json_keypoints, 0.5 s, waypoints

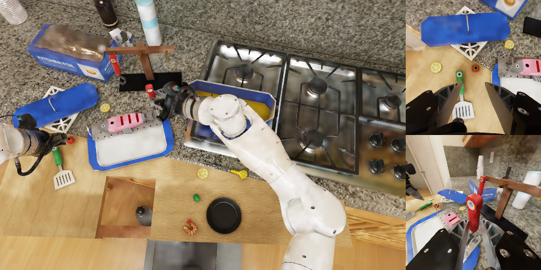R 599 124 152, 42 81 -40, 89 -47 -1, 20. L 440 434 93, 34 6 -94, 34 -94 6, 47. Camera 174 -56 849, 40 2 -92, 5 -100 0
{"right": {"points": [548.3, 26.0, 199.6, 581.7, 132.8, 152.0, 616.9, 114.3, 151.7]}, "left": {"points": [398.7, 426.4, 205.5, 451.3, 402.2, 95.1, 428.5, 465.5, 91.0]}}

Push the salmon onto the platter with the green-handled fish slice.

{"right": {"points": [548.5, 25.9, 199.6, 587.3, 129.9, 152.0, 611.4, 117.3, 151.9]}, "left": {"points": [381.3, 438.5, 201.3, 425.2, 420.5, 86.0, 395.0, 481.4, 85.0]}}
